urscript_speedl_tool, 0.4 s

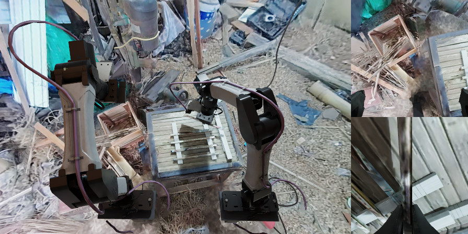R 125 811 487, -2 100 0, 39 1 92, 7. L -227 554 434, 1 89 46, 100 0 -2, 90. Camera 869, -1 85 53, 100 1 0

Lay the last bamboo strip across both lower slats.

speedl(in_tool([0.103, -0.012, 0.008, 0.00, -0.01, -0.69]), a=5) # right
rq_move(255) # right
speedl(in_tool([0.000, 0.000, 0.000, 0.00, 0.00, 0.00]), a=5) # left
rq_move(0) # left
